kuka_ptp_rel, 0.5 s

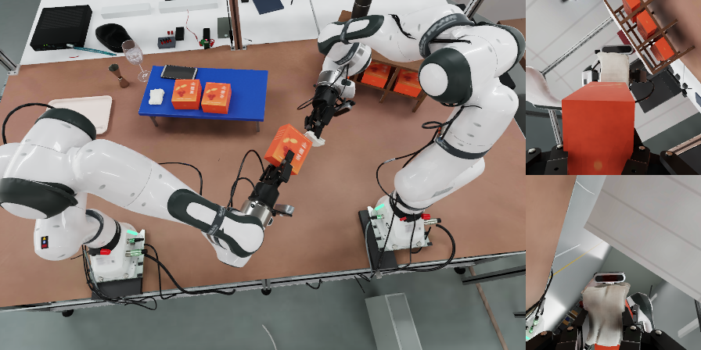R joints 15 8 6 -130 50 71 89, 195 -207 315, -90 42 -13, -34 -45 83, 37. L joints -87 15 -16 -130 113 94 -21, 119 -107 343, 83 -54 10, 38 44 -81, 50. Camera -320 -10 1136, 43 -3 -90, -10 -99 -2

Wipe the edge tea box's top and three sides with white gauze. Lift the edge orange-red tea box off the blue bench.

R: PTP_REL {A1 1.32, A2 -2.00, A3 0.87, A4 -3.18, A5 1.77, A6 2.09, A7 0.11}
R: GRIP(0.0)
L: PTP_REL {A1 -0.07, A2 0.30, A3 -0.04, A4 0.32, A5 -0.26, A6 -0.13, A7 -0.31}
L: GRIP(10.5)
